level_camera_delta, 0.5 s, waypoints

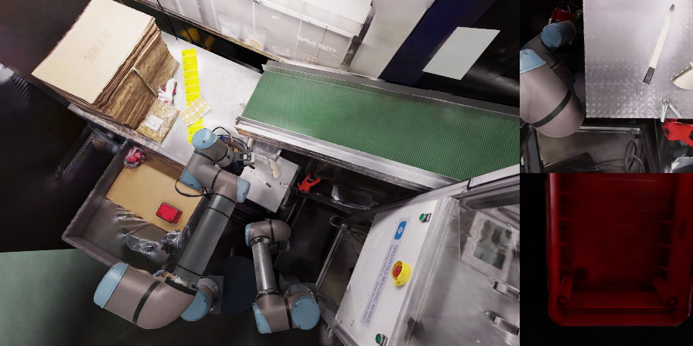R 52 2070 68, 26 96 14, -71 9 69, 88. L -58 1065 248, 44 87 -23, 45 1 89, 88. Camera 2114, -1 97 24, 100 1 0

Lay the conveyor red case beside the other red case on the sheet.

R504498499500503500500 L500500500
